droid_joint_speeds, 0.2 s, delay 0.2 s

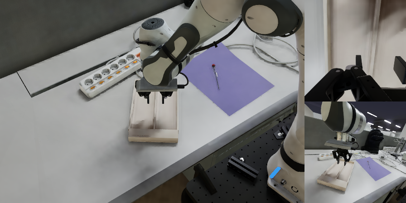R joints 26 21 -4 -132 5 151 52, 477 195 88, -2 0 -100, 57 82 -2, 50. Camera -228 680 1115, 53 -35 -77, -56 -83 0

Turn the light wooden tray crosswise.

[0.04, -0.03, 0.00, -0.09, 0.04, 0.08, 0.04, 0.43]
